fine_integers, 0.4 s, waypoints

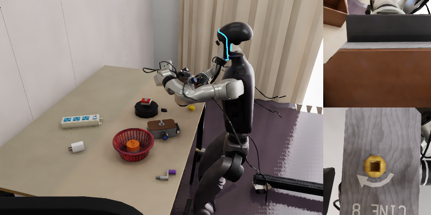R 213 -69 159, 20 98 2, -80 15 58, 81. L 258 -35 207, -31 -91 -28, -81 9 58, 74. Camera -97 1120 756, 32 -80 -51, -93 -37 0
21256,-6891,15890,-6480,16551,15265,8075,25832,-3539,20685,15253,-10946,4107,7402

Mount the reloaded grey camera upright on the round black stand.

21496,-5637,16111,-6579,16429,15292,8179,25592,-3736,21715,14870,-10976,4221,3318
